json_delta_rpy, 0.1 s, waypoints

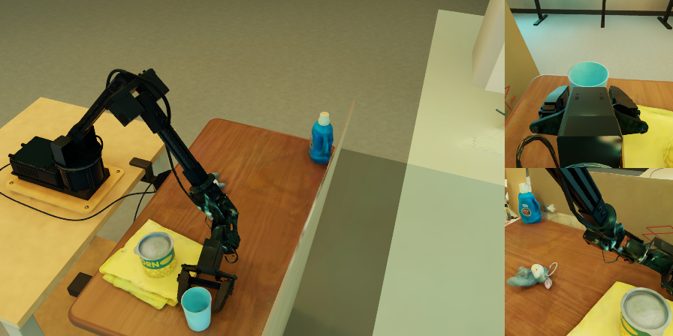R 369 -199 37, 9 -94 -33, -100 -9 -1, 51. Camera 600 -584 730, -26 70 -67, 94 35 0

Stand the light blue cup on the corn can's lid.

{"arm": {"position": {"x": 2.3, "y": -12.0, "z": -2.0}, "rotation": {"roll": 0.6, "pitch": 0.7, "yaw": 0.6}, "grip": 0.89}}
